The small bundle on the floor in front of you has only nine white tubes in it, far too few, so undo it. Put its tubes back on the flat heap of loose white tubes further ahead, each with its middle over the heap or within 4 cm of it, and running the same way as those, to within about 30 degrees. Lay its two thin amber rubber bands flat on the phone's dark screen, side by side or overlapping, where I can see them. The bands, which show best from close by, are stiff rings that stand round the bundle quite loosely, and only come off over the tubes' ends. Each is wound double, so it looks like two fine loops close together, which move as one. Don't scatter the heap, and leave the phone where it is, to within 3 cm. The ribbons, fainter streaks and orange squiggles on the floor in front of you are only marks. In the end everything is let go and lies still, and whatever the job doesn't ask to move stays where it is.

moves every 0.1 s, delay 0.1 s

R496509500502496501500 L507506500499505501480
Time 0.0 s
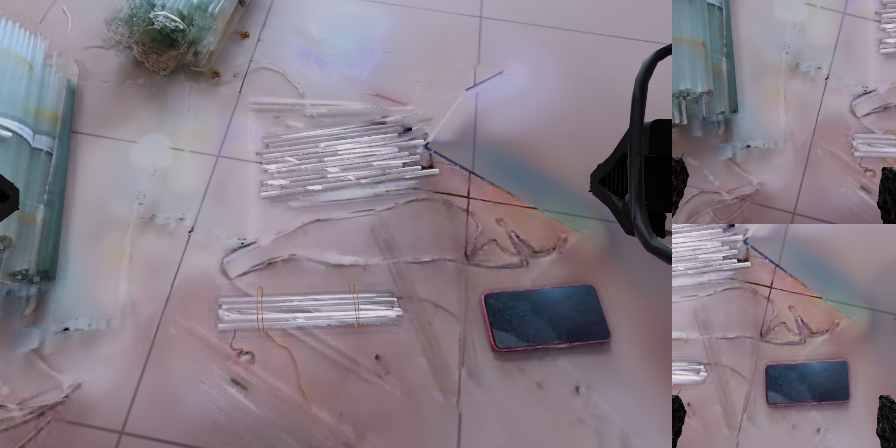C565 R563570294497587549600500505094 L431572288499589545600500503094

R492517500504491503500 L514512500499510501480
R486529500508484505500 L525521500498517502489
R481530503513479506500 L530523500500522503500
R485516505513483504500 L523511500503518502500
R483513510516481505500 L523510501504519502500
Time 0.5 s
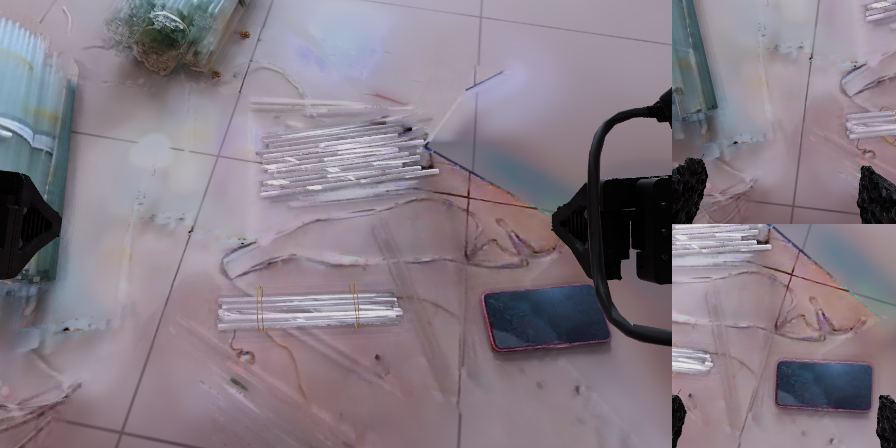C565 R559583292487587548599506516094 L439581287504592539599500488076

R482516512517478505500 L527512503504522502500
R479528507517475507500 L534519501502526502500
R477529507518473507500 L536521501501528501500
R476526509520472507500 L535520502502528501500
R475523509521472508500 L535519502502528501500
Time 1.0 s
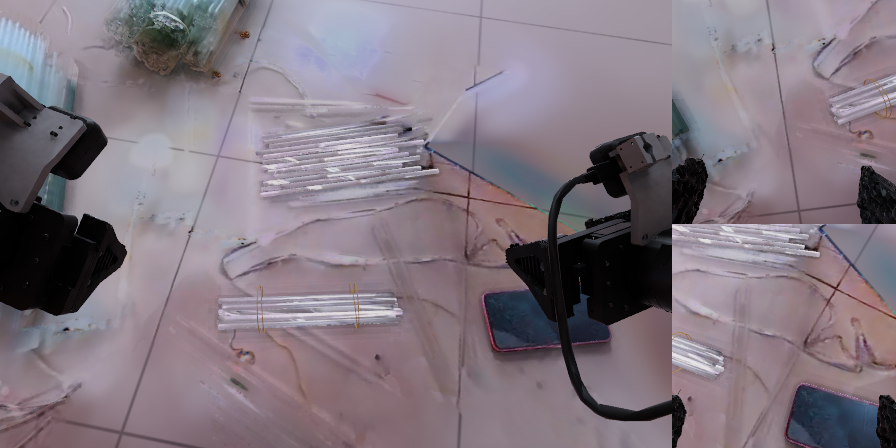C565 R553597292468579552591512539094 L449589286511593534592503461076

R475523509522472508500 L535520502502529501500
R476523507522472508500 L535521502501529500500
R476525507521472508500 L535524502500529500500
R476528507520472509500 L536526502499529500500
R476529505520472509500 L536527502498529501500
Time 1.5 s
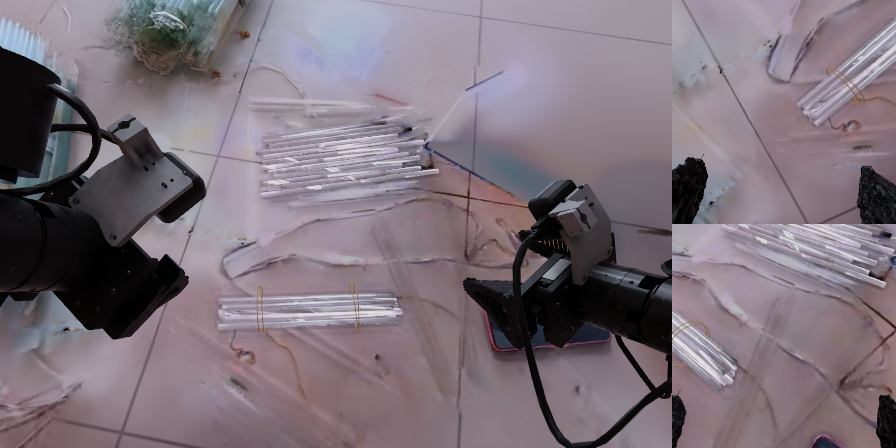C565 R545612293444566551574512566094 L461599286519594527573505432076

R476529504521472509500 L536527501498529500500
R479522503520476508500 L536527501498528500500
R481517502518480508500 L536528499498528500500
R486505501515486506500 L536528499498528500500
R490498500511491505500 L535527498497527500500
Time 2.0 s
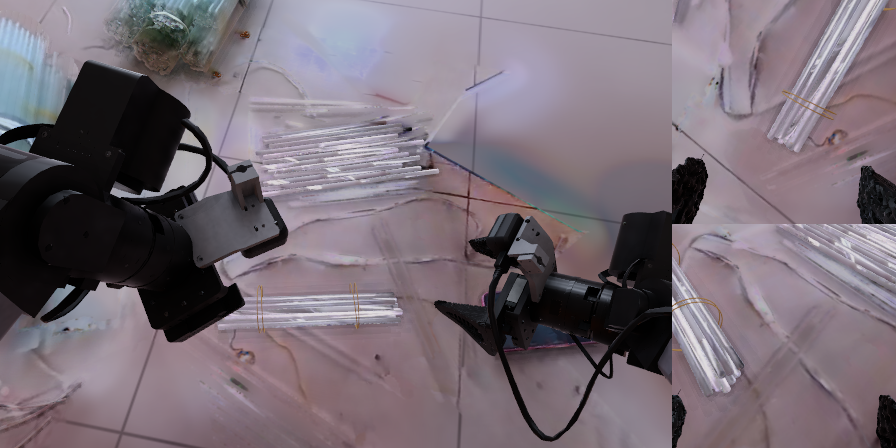C565 R539626294427554542553506585094 L474609286523596516546504411076

R492494499507494504500 L526520498498521499500
R493495496504495505500 L523518498498518499500
R493497495502496505500 L520515497498516499500
R493497495501497505500 L520516496497515499500
R494499495499498504500 L518515495496514499500
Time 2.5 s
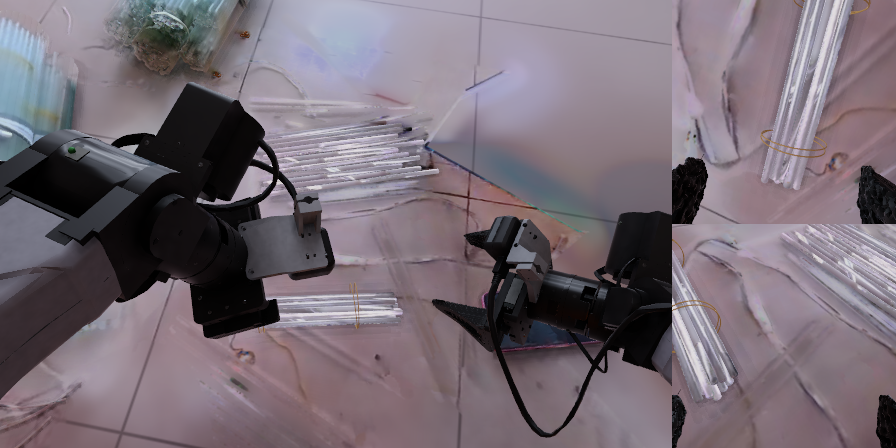C565 R538625295424549543549499587094 L483617287523597509523504403076

R496500496499499503500 L514511496497511498500
R497501497 L513508496497509498500
R498501497 L513507496497508498500
R499501498 L513507496497508498500
L513507496497508498500
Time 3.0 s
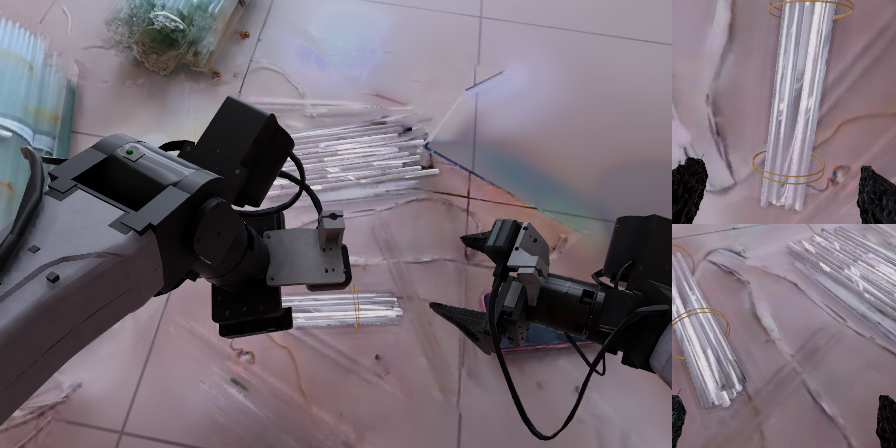C565 R537624295422547542547500588094 L487621286523597505513502401076

L513506497498508498500
L511504497498507498500
L509502497498505498500
L507500497498504497500
L506500498497503497500
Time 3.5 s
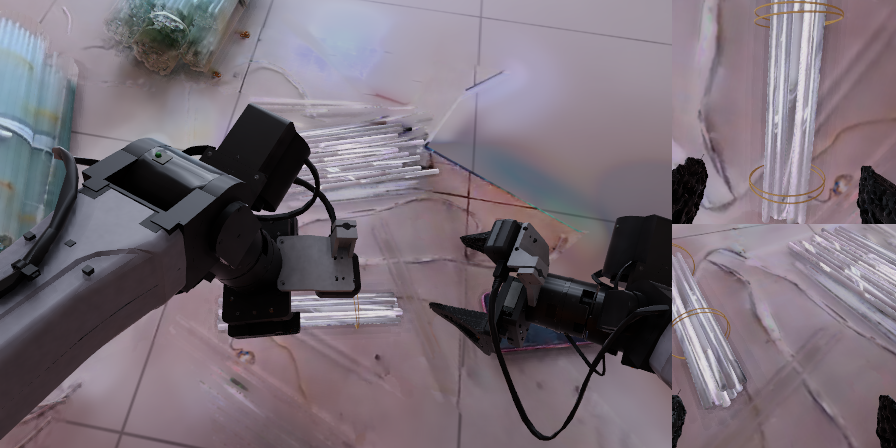C565 R537624294422547542547500588094 L489623286522597503507502400076

L506500497497503497500
L506500497497502498500
L505498498498502498500
L504497499
L503497499
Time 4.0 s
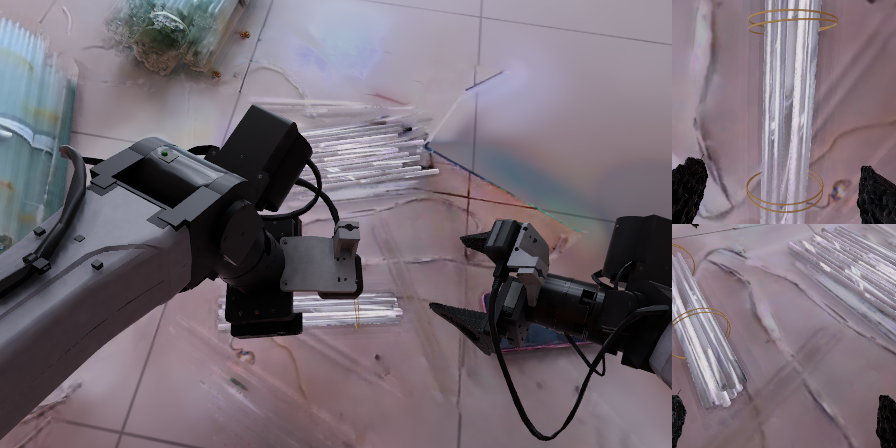C565 R537624294422547542547500588094 L490624286524597502505500400076

L501499499
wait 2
L499500498
L498500498
L498500498
L498500498
L498500498
L498500499
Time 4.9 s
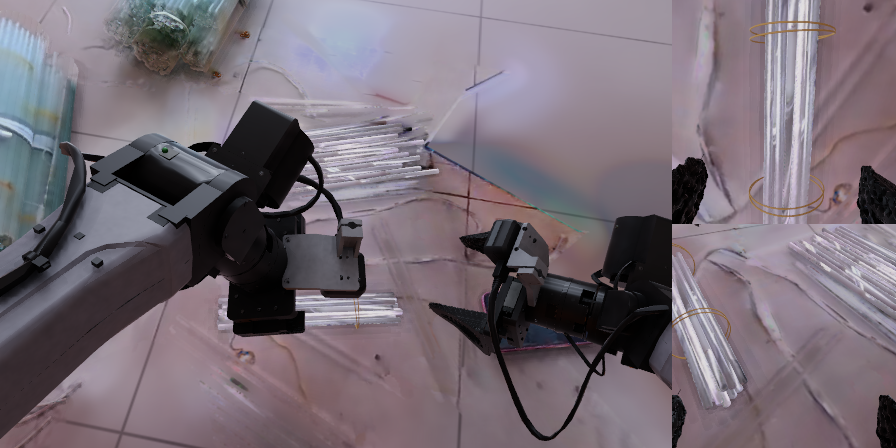C565 R537624294422547542547500588094 L491623286525597501504500400076

L499500499
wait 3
L503512500
L506523500
L510537499
L511545499500498500500
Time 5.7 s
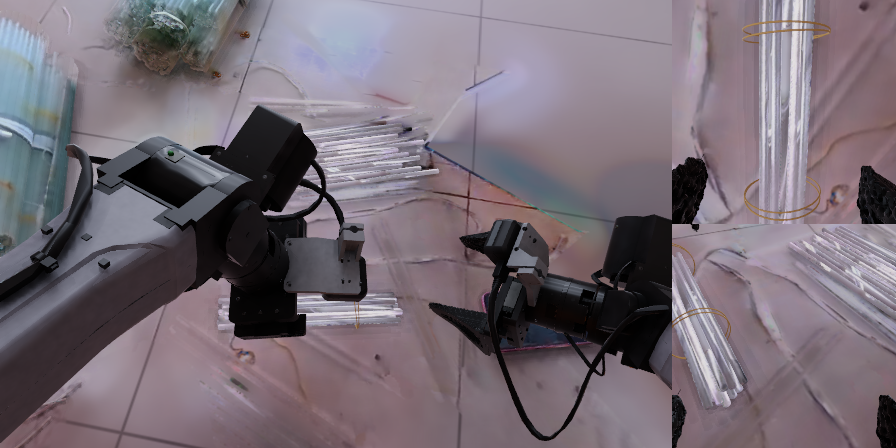C565 R537624294422547542547500588094 L492625285525597500503499400076

L509539502501497500500
L508530506503496499500
L506524508504496499500
L504523506503496499500
L502524504502497500500
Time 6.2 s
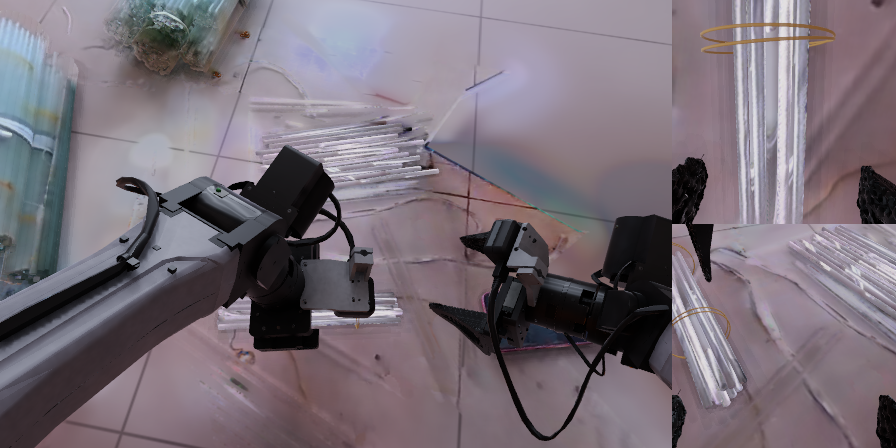C565 R537624294422547542547500588094 L494636284525597498502498400076

L501519503502497500500
L500518503502497500500
L500517503502497500500
L499518502502497501500
L499519501501497501500
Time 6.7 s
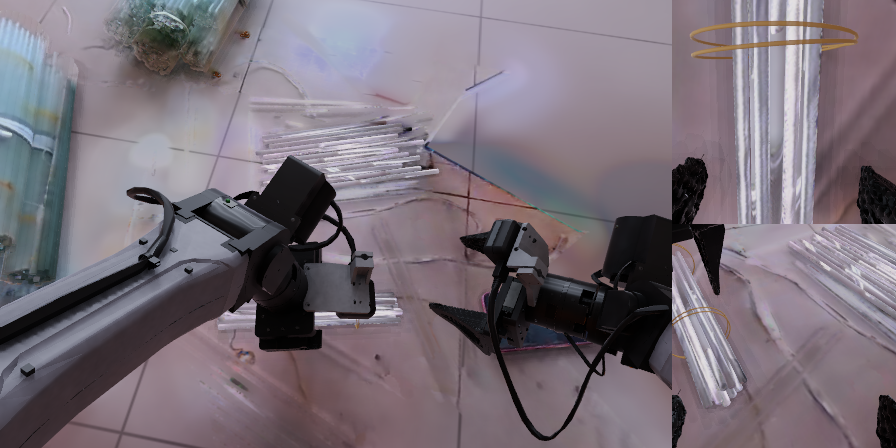C565 R537624294422547542547500588094 L495641285525597499503498400076

L498518500
L498519501
L498516500
L498513501501497501500
L498511501
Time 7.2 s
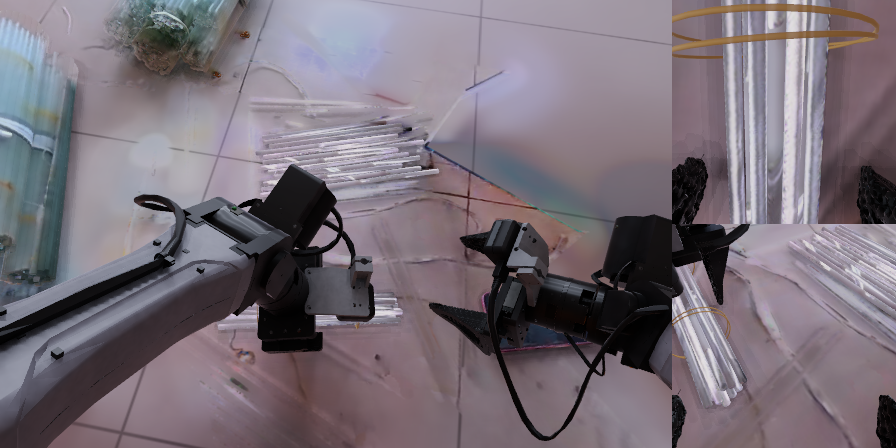C565 R537625294422547542547500588094 L495644285525597499503498400076

L498510500
L497510500
L497510499
L497508499
L498506500
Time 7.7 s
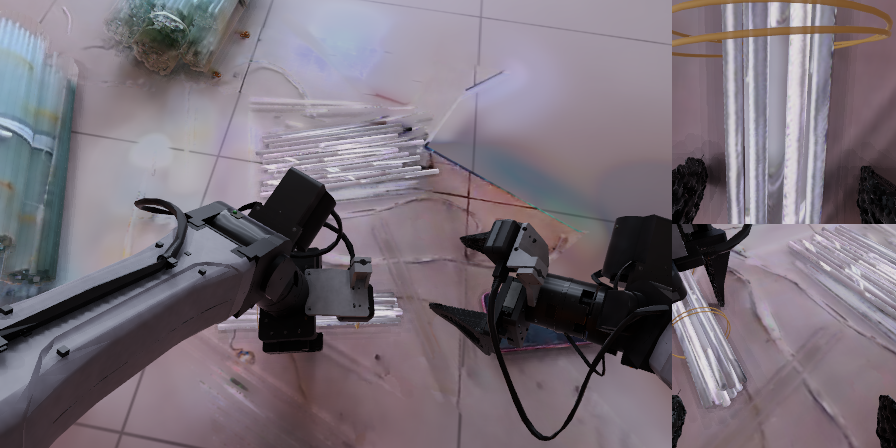C565 R537624294422547542547500588094 L495645285526597500504499400075

L497506499
L497505498
L496505497
L496505497
L496505497
L496505497
L496505497
L496505497
L496505497
L497503498
L498501499
L497501499499500502460
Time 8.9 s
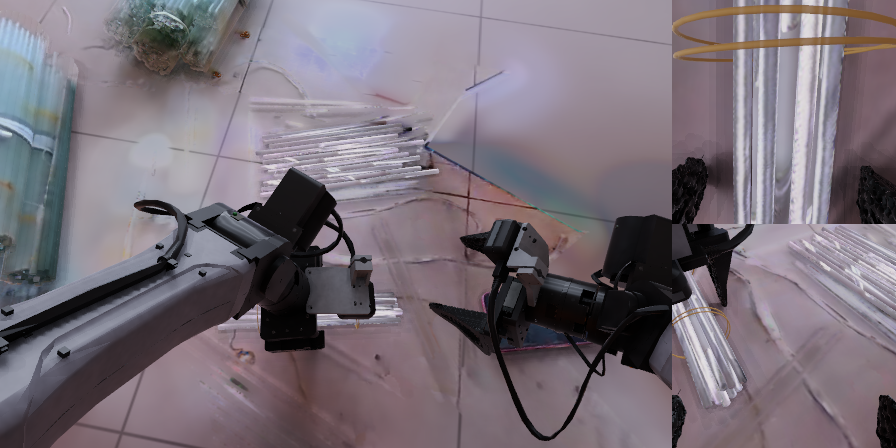C565 R537624294422547542547500588094 L496645286526597501505500400075

L497501499499500502460
L498501498499501501460
L498501498499501501471
L497501498499501501480
L497501498499501502490
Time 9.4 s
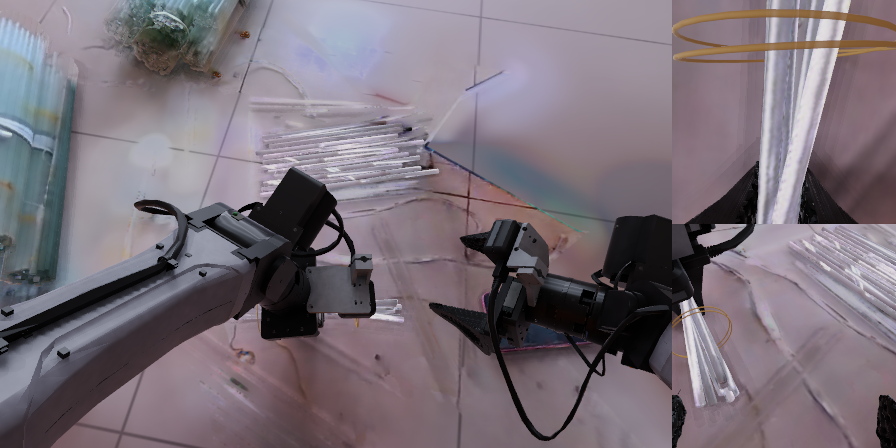C565 R537624294422547542547500588094 L496645286526597502506501400015

L498501498499501501495
L498501498499501501494
L498501498499501501495
L498500498499501501494
L498501498499500501494
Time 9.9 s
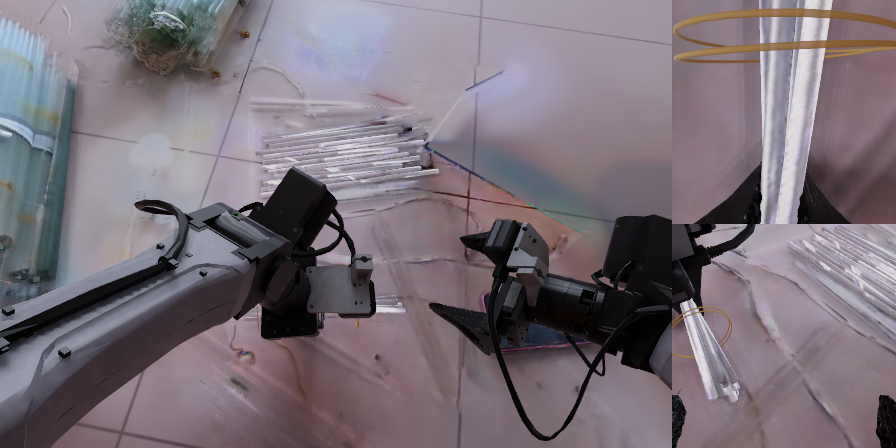C565 R537624294422547542547500588094 L496645286526597502506501400014

L498501498
L498501498
L498500498
L498501498
L498500498
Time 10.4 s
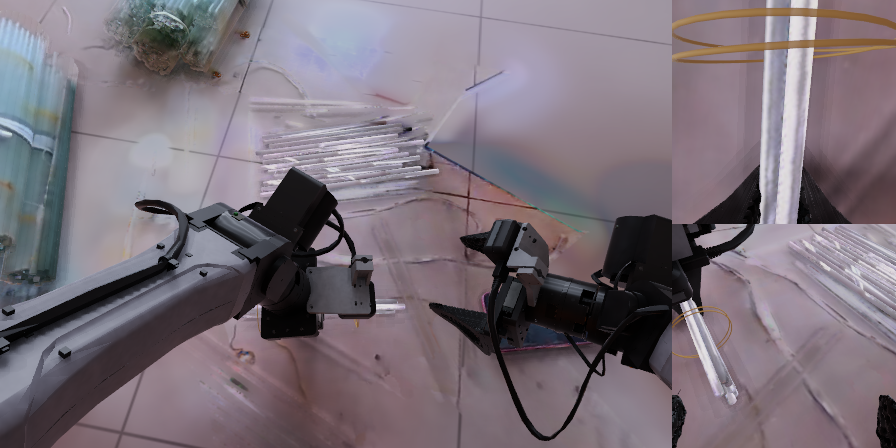C565 R537624294422547542547500588094 L496645286526597502505501400014

L498500499
L498500498
L498500498
L499500498
L498501498499500501493
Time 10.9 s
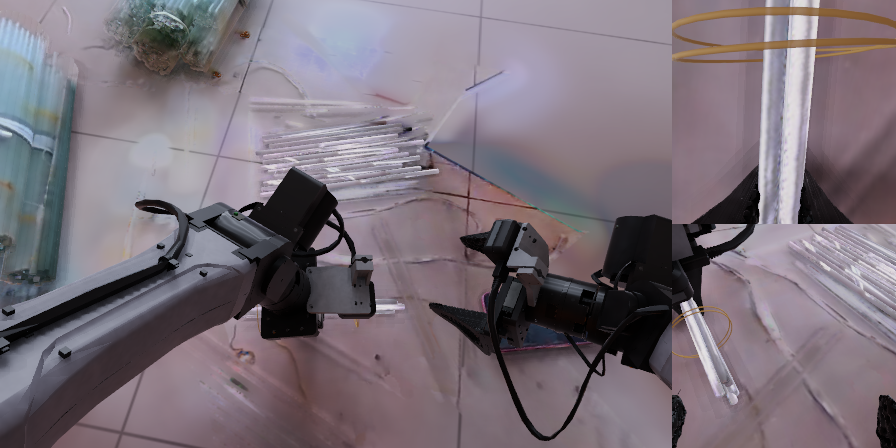C565 R537624294422547542547500588094 L496645286526597502505501400015

L499501498499500501493
L499500498499500501493
L499500498
L499500498499500500514
hold
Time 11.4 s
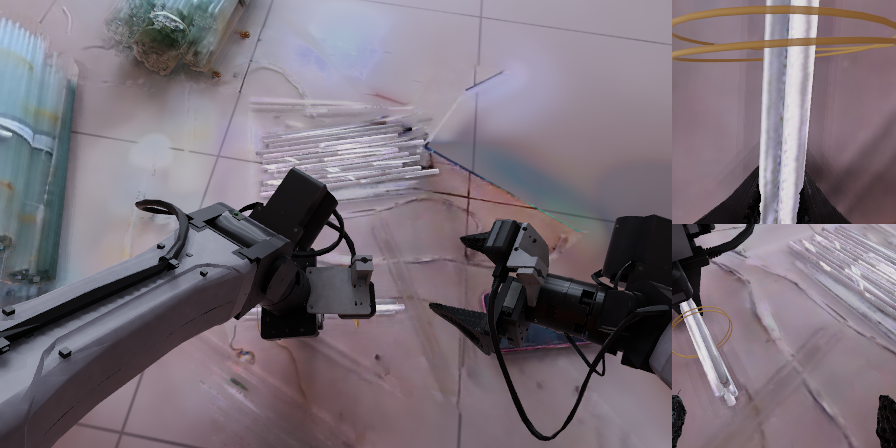C565 R537624294422547542547500588094 L496645286525597502505500400016

L500500500500500500496
L500500503501500500488
L500501502501500500493
hold
hold
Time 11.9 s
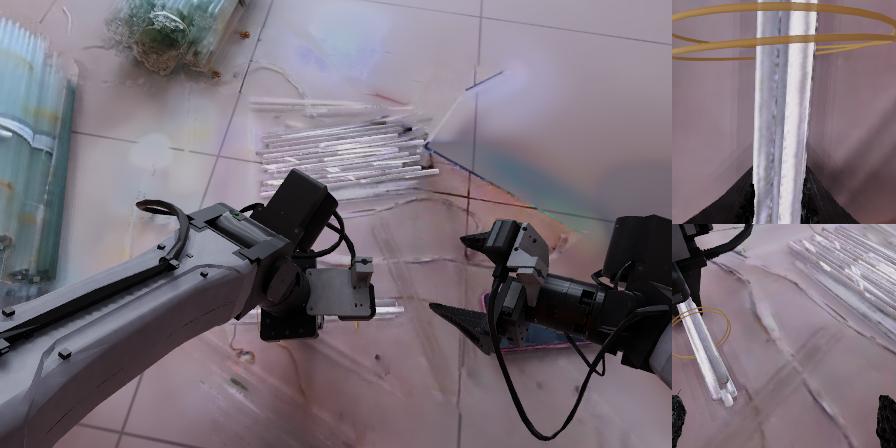C565 R537624294422547542547500588094 L496645285525597501505500400019

hold
hold
L501500500500500500507
hold
hold
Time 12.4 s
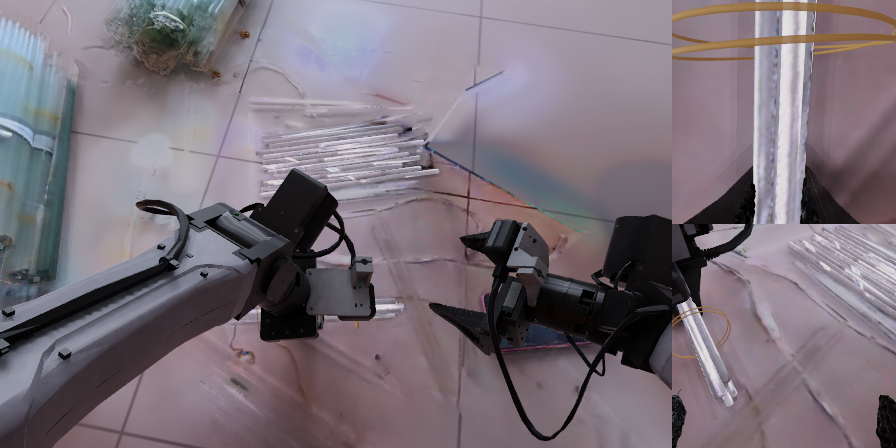C565 R537624294422547542547500588094 L496645285525597501505500400019

hold
L500500501500500500490
hold
L500500500500500500493
L501500499500501500494
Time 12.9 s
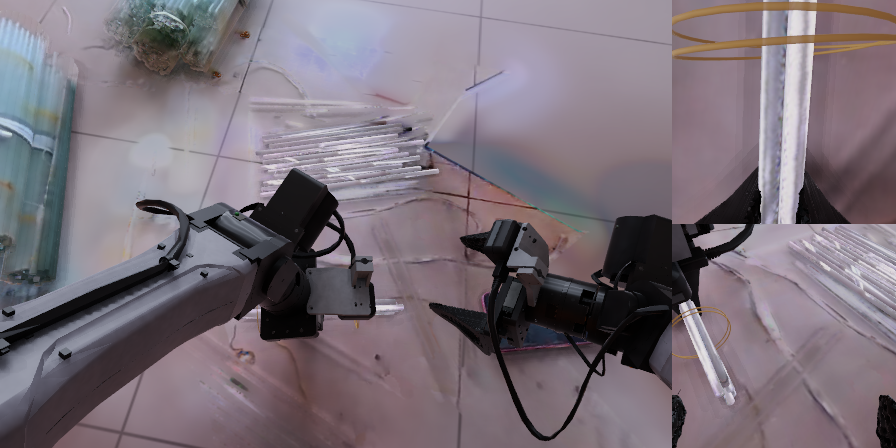C565 R537624294422547542547500588094 L495645286525597502505500400013

L500500499500500500494
L500500499500500500495
hold
hold
hold
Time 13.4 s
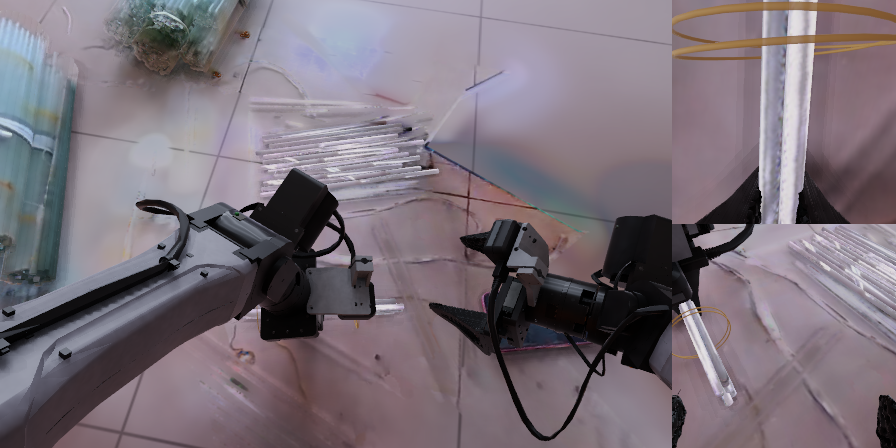C565 R537624294422547542547500588094 L495645286525597502506500400014

L500500500500501500493
L500500500500501500493
hold
hold
hold
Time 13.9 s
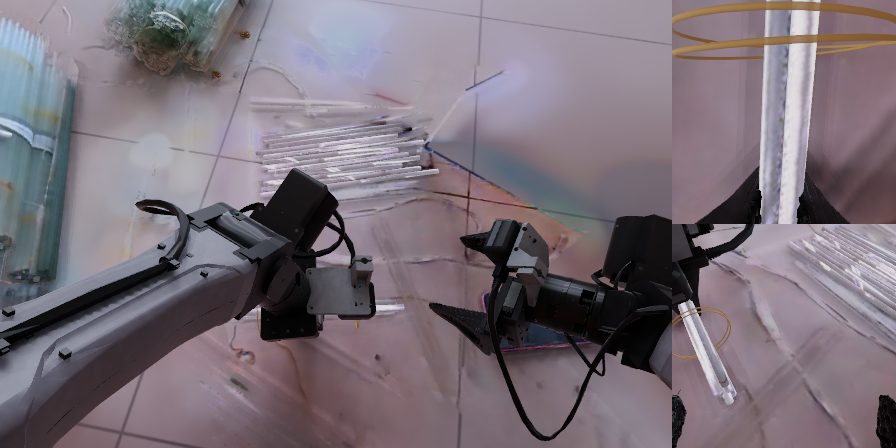C565 R537624294422547542547500588094 L495645286525597502506500400013

L500500500500501500514
hold
L500500501500501500496
L501501504502501500488
L501501503502501500493
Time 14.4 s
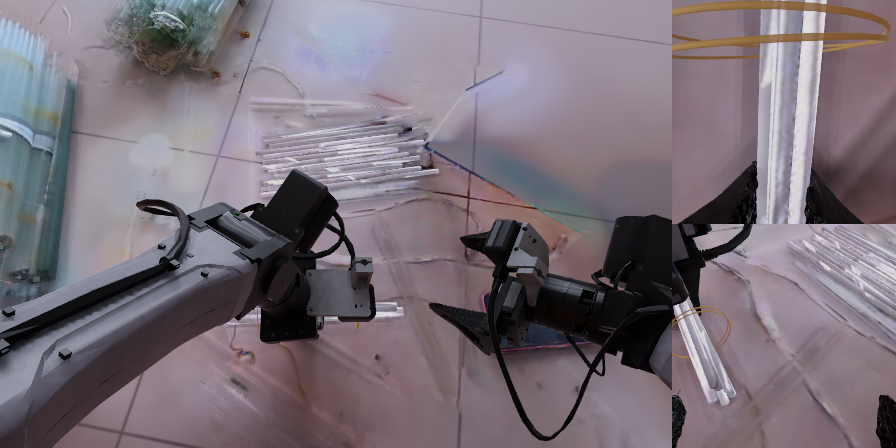C565 R537624294422547542547500588094 L496645285525597500506499400020

L501500503501501500494
L501500503501501499494
L501500503501501499494
L501500502501501499505
L501500502
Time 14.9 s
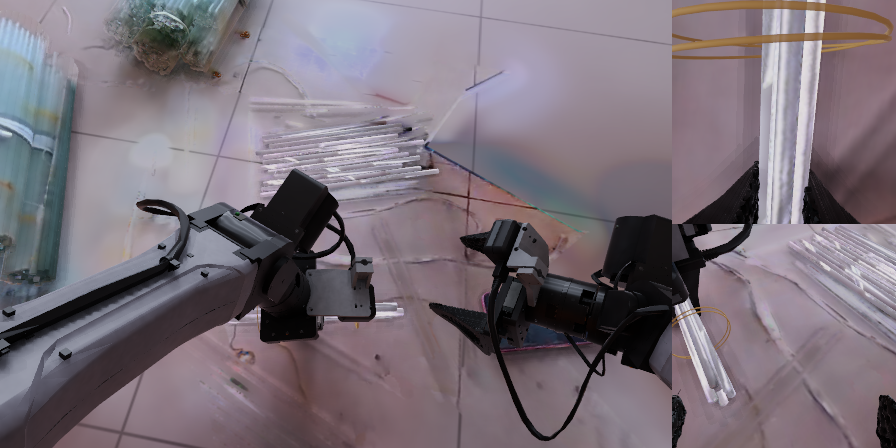C565 R537624294422547542547500588094 L495645285525597500505499400019

L501500502
L501500502
L501501502
L501500502
L501501502
hold
L501500502501500500490
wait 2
L501501501501500499491
L501500502501500499491
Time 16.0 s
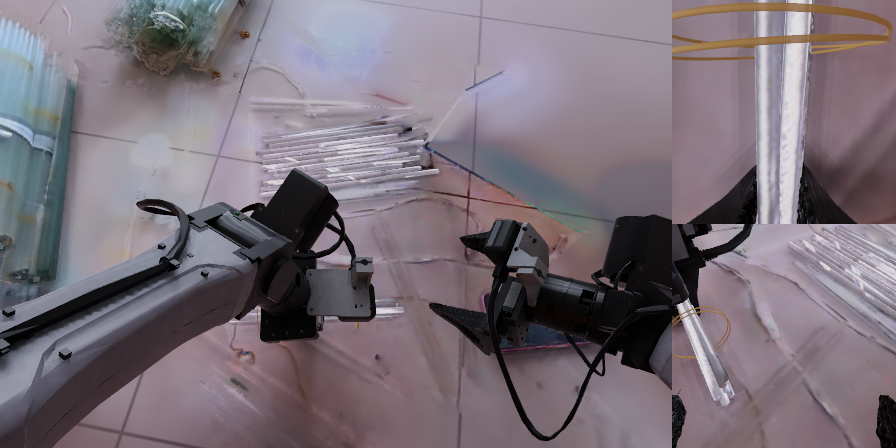C565 R537624294422547542547500588094 L496645285525597500505499400017

L501501501501501499491
hold
hold
hold
hold
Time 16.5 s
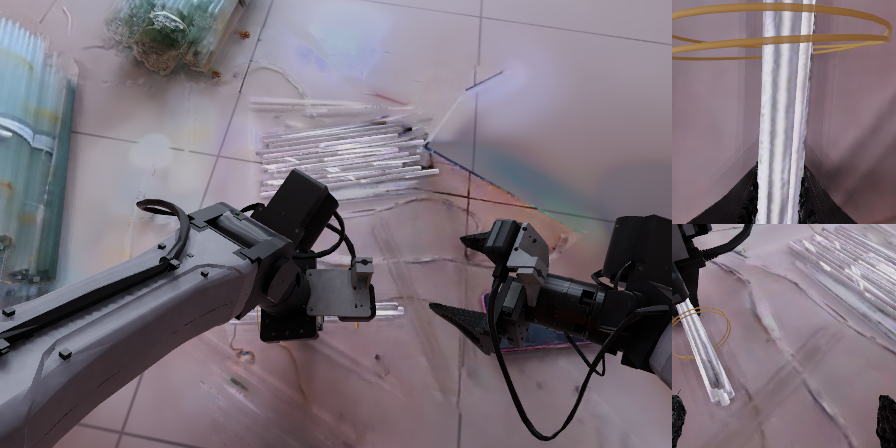C565 R537624294422547542547500588094 L496645285525597500505499400017

hold
hold
hold
hold
hold
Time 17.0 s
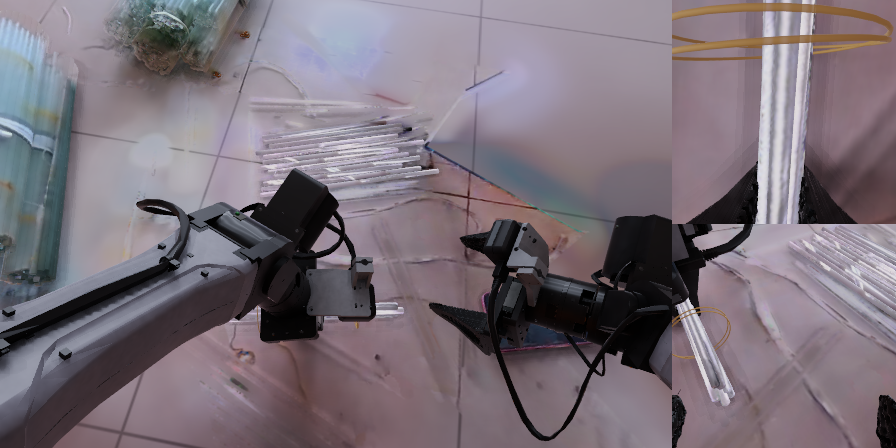C565 R537624294422547542547500588094 L496645285525597500505499400017

hold
hold
hold
hold
L500501501501500500527
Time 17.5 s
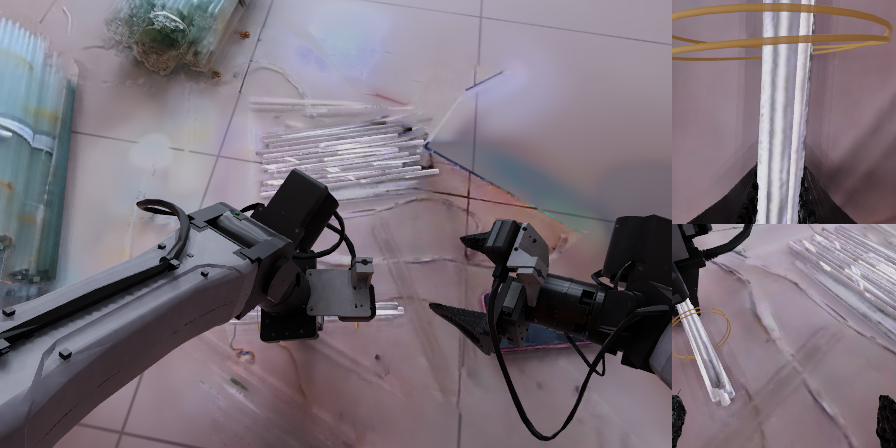C565 R537624294422547542547500588094 L496645285525597500505499400017

L500501501501500500527
L500501501501500500518
L500501502
L500501502
L500501502
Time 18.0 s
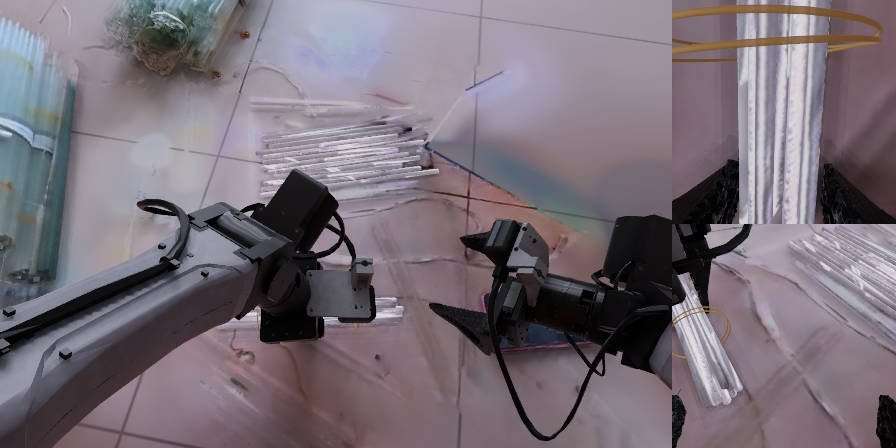C565 R537624294422547542547500588094 L496645284525597499504498400042

L500501502501500500465
L500501502501500500465
L500501498499500500483
L499501497499500500491
L499501497499500500491
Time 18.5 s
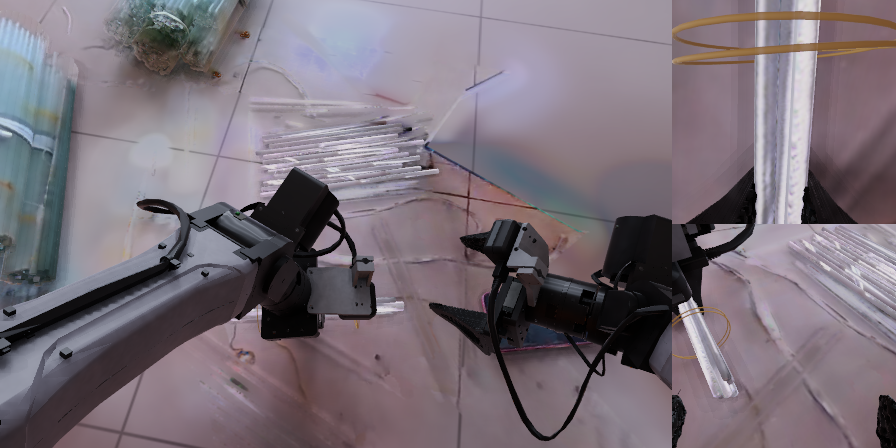C565 R537624294422547542547500588094 L496645286525597502505501400017

L499501497499500500491
L499501497
L499501497
L499501497
L499501497
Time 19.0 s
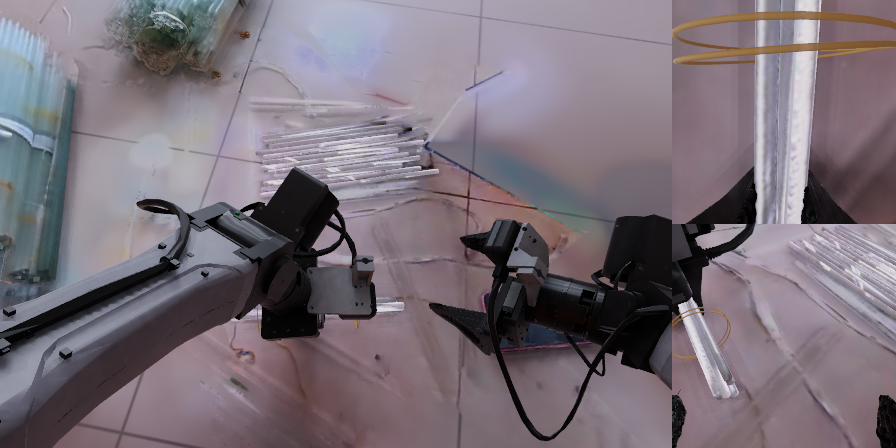C565 R537624294422547542547500588094 L496645286525597502505501400017

L499501497
L499501497
L499501497
L499501497
L499501497
L499501497
L499501497
L499501496
L499501496
L499501496498500500526
L499501496498500500526
L500501496498500500519
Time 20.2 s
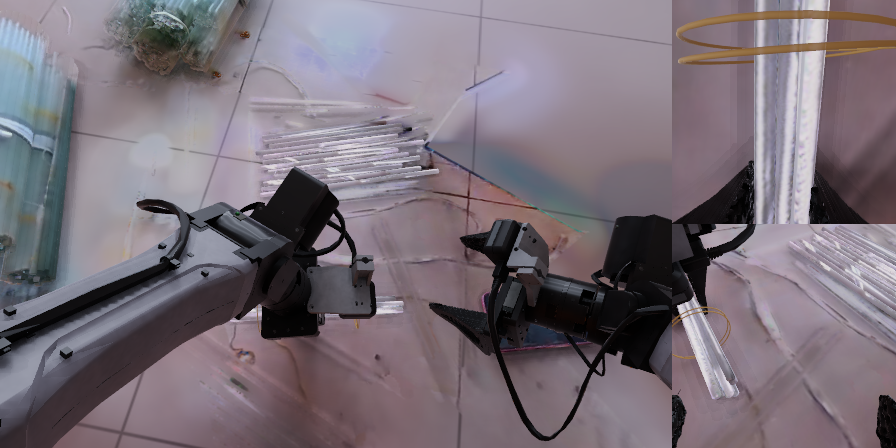C565 R537624294422547542547500588094 L496645287525597503505502400032

L499501493497500501500
L499501492497500501500
L498501493497500501500
L498501493497500501465
L498501493497500501465
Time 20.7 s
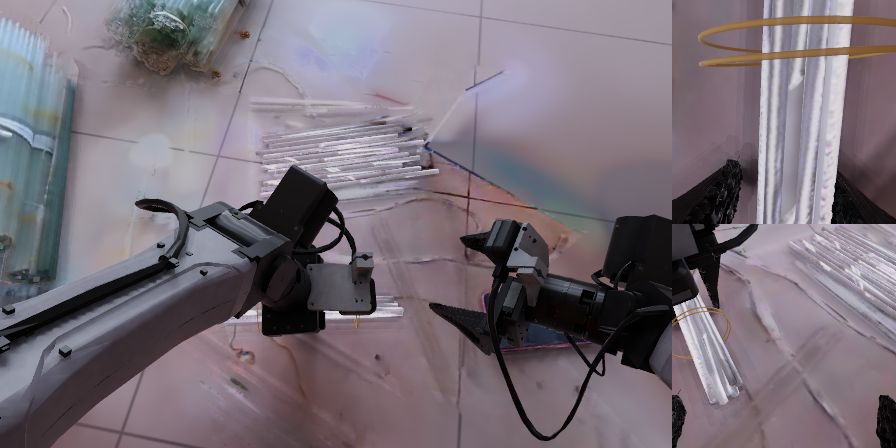C565 R537624294422547542547500588094 L496645287526597503505502400034

L498501495498500501482
L498498497499500500492
L498498497499500500494
L499498497499500500495
L499498497499500501495
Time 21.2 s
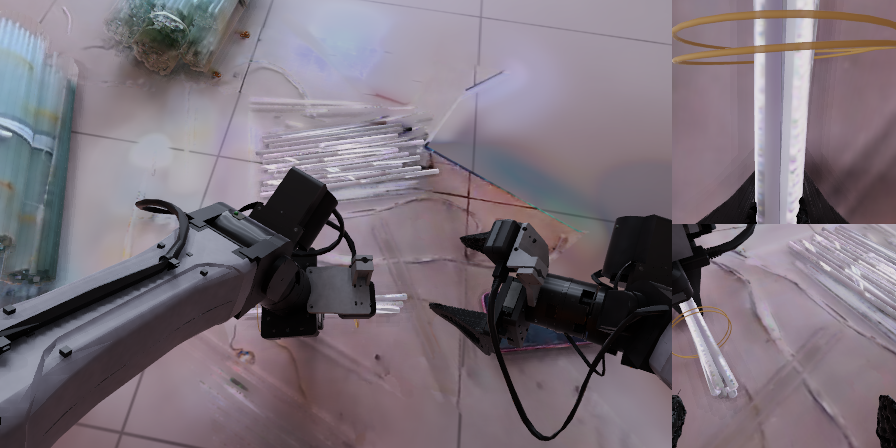C565 R537624294422547542547500588094 L496645286526597502505501400013

L499498497
L499499497
L499498497
L499498497
L499498497
L498498497
L499498497
L499498497
L499498497
L499499497
L499499497
L499499498
L499499497
L499499498499499500514
L499499498
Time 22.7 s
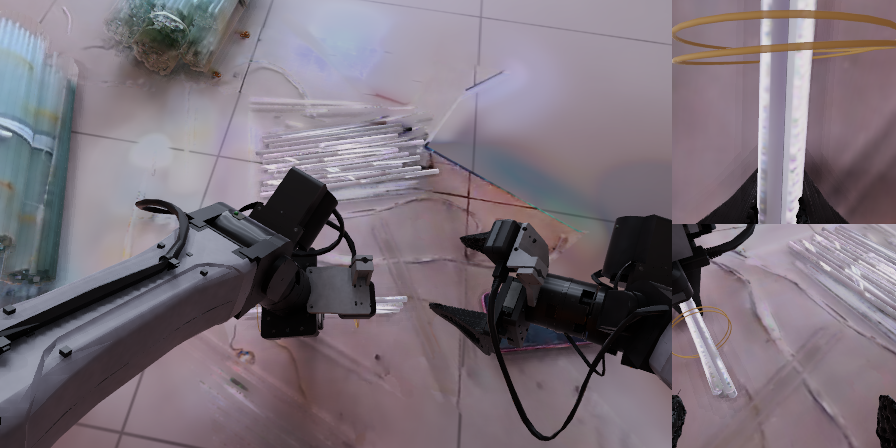C565 R537624294422547542547500588094 L496645286526597502505501400014

L499499498499499500496
L500499503501499500488
L500499503501499500493
L500500502
L501500502
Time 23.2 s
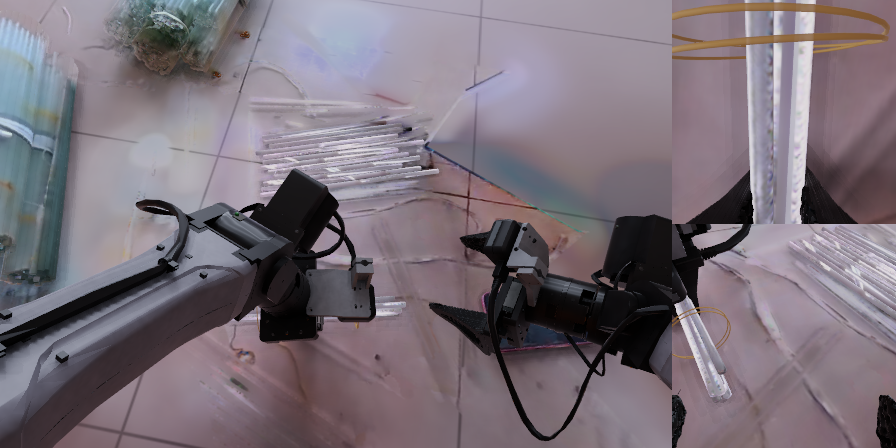C565 R537624294422547542547500588094 L495645285524597501505500400017

hold
L503500503
L503499503
L503500503
L503500503
L503500503
L503500503
L503500502
L503500503
L503500503
L503500502
L503500502
L502500501
L502500502
L502500501
L502499501
L502499501
L502499501
L502499501
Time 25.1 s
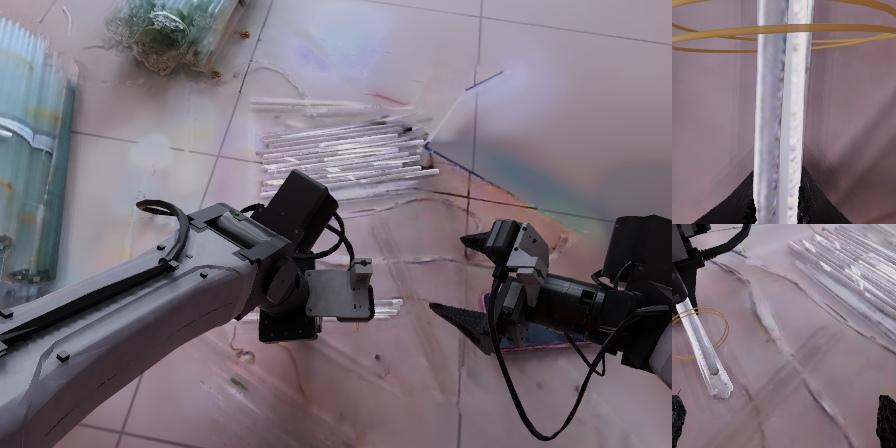C565 R537624294422547542547500588094 L495645285524597501505499400015

hold
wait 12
L499492500
L499483500
L500475501
L500467501
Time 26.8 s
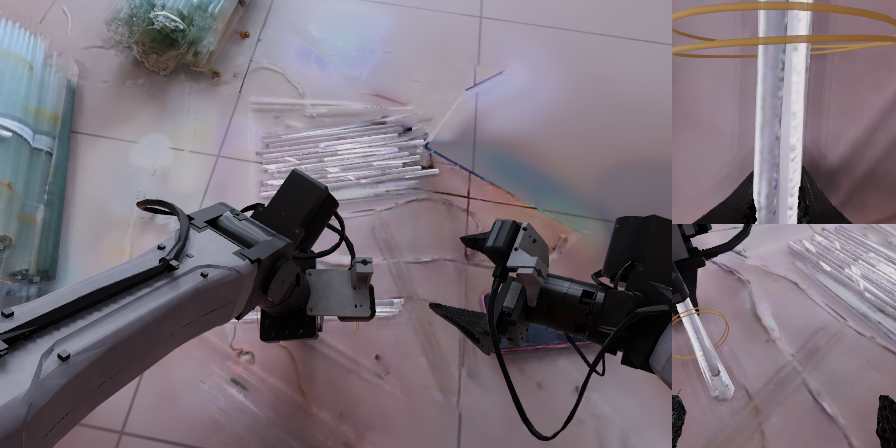C565 R537624294422547542547500588094 L495645285524597500505499400015

L500462503501501499500
L498460503501502499500
R490502501501500502500 L492468510501506499500
R480504502502500504500 L485477515500511499500
R474505502503500505500 L477485524500515500500
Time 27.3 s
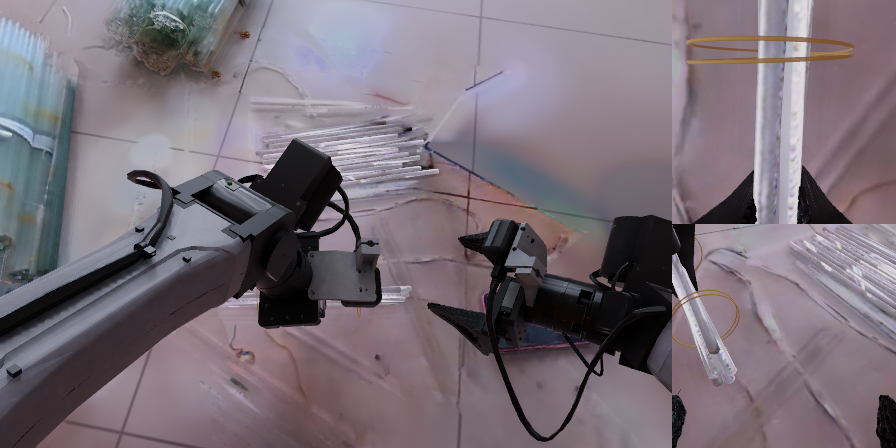C565 R535625294422547541547501588094 L495635288525597501503500400015

R476502506504501506500 L475493528499520501500
R480499512506502506500 L474500528498523501500
R480497513507503506500 L474502525497525501500
R480498513506503506500 L474500525497526501500
R481499512505503505500 L475499525497526501500
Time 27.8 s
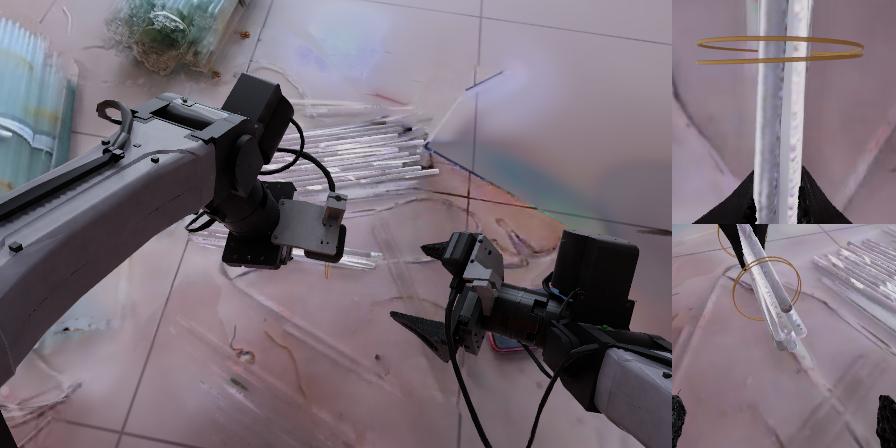C565 R524628293418541540545503589094 L486634303525597498484502401015

R484500514505504504500 L476499522497525500500
R486500514505504504500 L477500516496523500500
R491500513505504503500 L483500505495518501500
R491500512505504502500 L487500501495515501500
R489499512506504502500 L489499499494513501500
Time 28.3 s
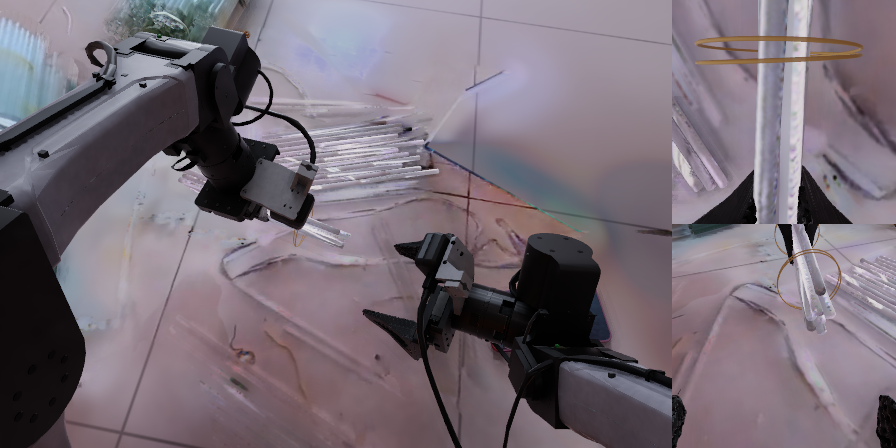C565 R517629294415535540544505590094 L479634316524597494461504408015

R486501510506504503500 L490499497495510501500
R488501510505504503500 L491500494495506501500
R491499511506505503500 L493500489494504501500
R496495512506505502500 L495499490494503501500
R496496510506505501500 L495499491495502501500
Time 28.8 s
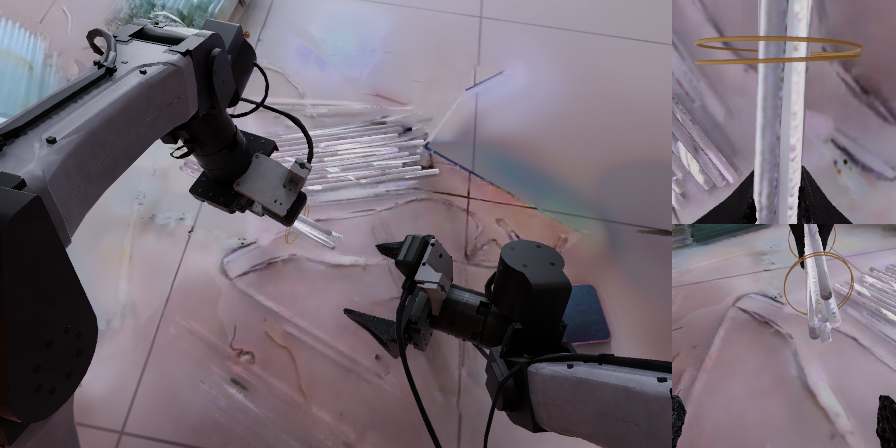C565 R511631294414531540544505590094 L477634318523597492453504412015

R496497509505504501500 L495500492495501501500
R494500508504504501500 L496500493496501501500
R494501507504504501500 L497500495497500501500
R496500507504504501500 L498500497
R499498507504504501500
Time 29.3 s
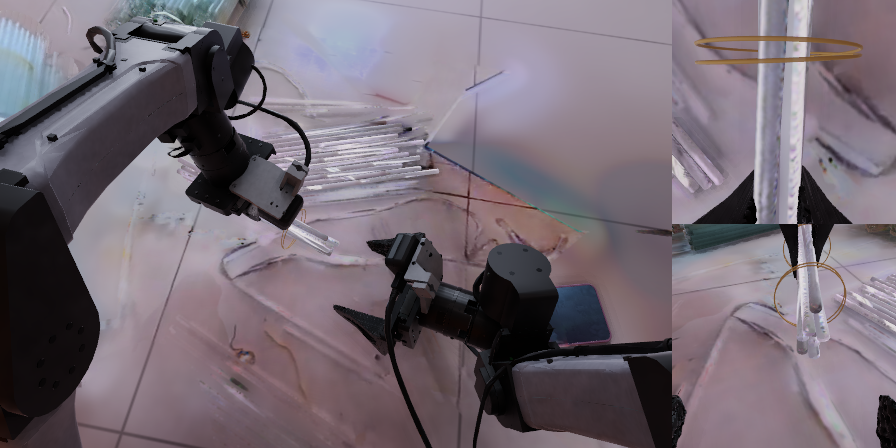C565 R508631295414529541544504590094 L476634316522597488452500412014

R502498507504504500500
R502498506503504500500
R502500506503504500500
R502500505502504500500
R502500504502503500500
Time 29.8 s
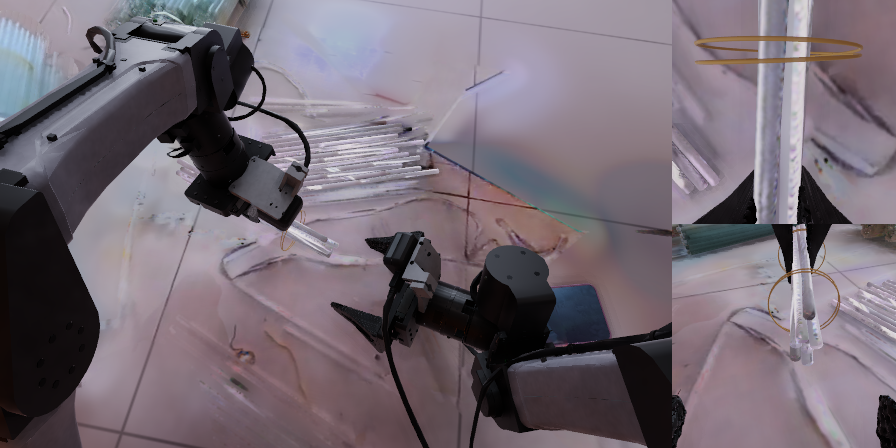C565 R508631296414527543546503589094 L476634315522597487452499412014

R501499503
R500499502
hold
hold
hold
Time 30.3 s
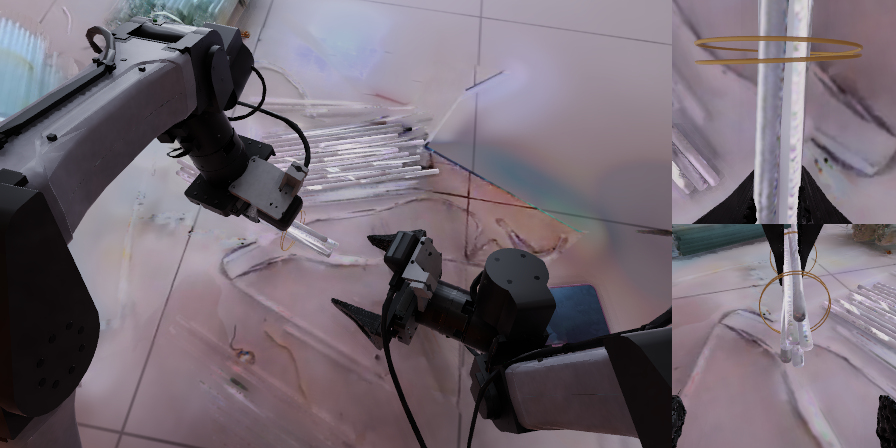C565 R508630297415526546548501588094 L476634315522597487452499412014

hold
R492503507499499500500
R484504515500498500500
R475503524500497500500
R471497534503498500500
R471494533504499501500
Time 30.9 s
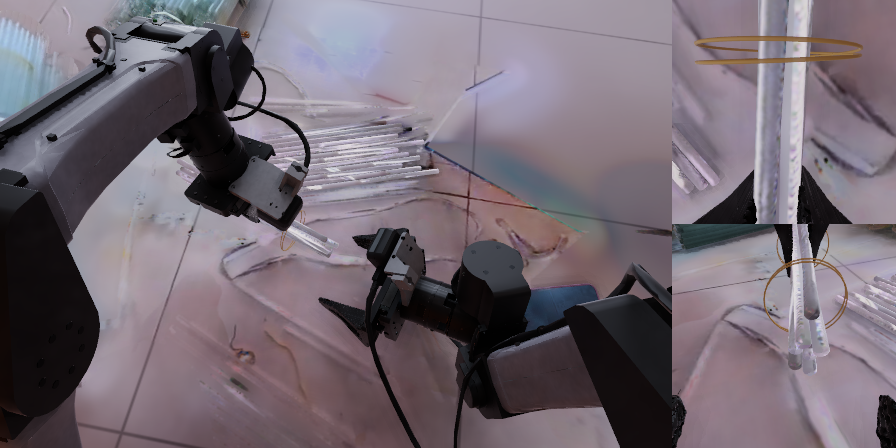C565 R502634299414528542544503590094 L476634315522597487452499412014

R474497527
R484498518
R486496517
R487494517
R485495517
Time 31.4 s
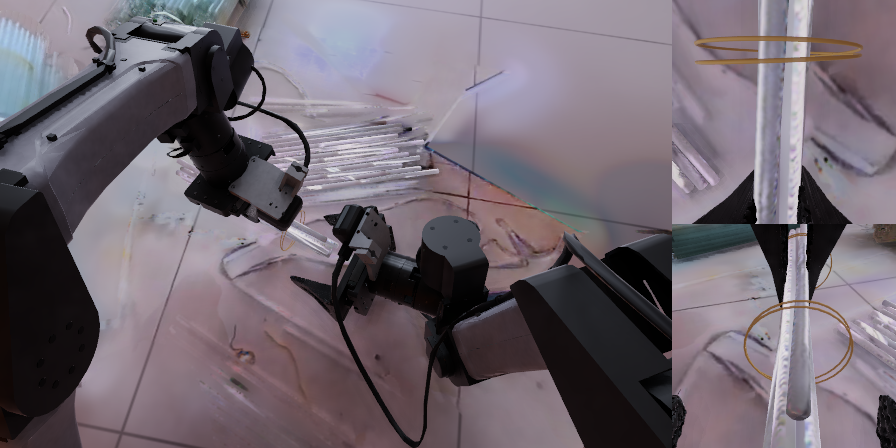C565 R494634306413527540542502591094 L476634315522597487452499412014

R487496515
R490497514
R491498513
R491498512
R490499512
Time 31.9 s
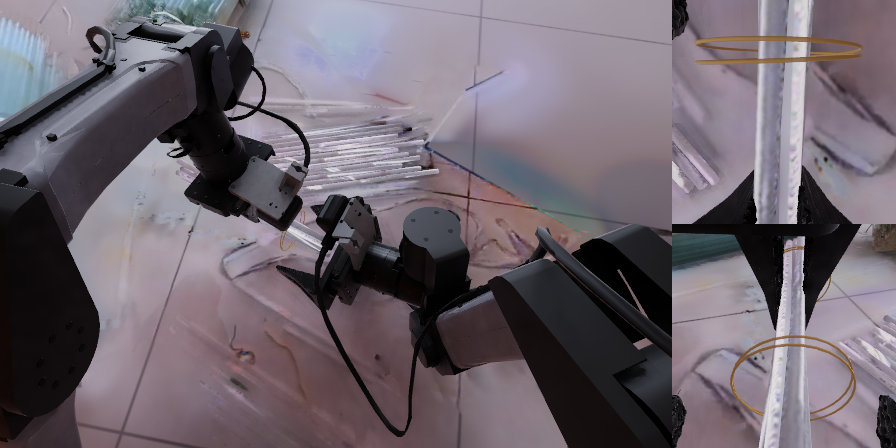C565 R489633308413526541543501590094 L476634315522597487452499412014

R490500511
R492500511
R495499509
R498499508
R498499508
